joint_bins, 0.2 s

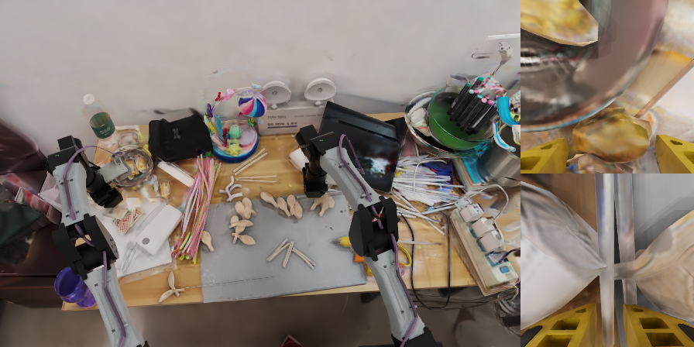R joints 19 155 147 -81 0 111, 484 -141 16, 0 1 -100, -100 4 0, 18. L joints 22 156 148 -78 13 73, 508 470 24, 15 -18 -97, -79 -62 -1, 60. Camera -49 50 1061, 50 -3 -87, -6 -100 0

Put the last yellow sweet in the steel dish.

128 128 127 128 128 128 47 128 127 126 129 128 128 163
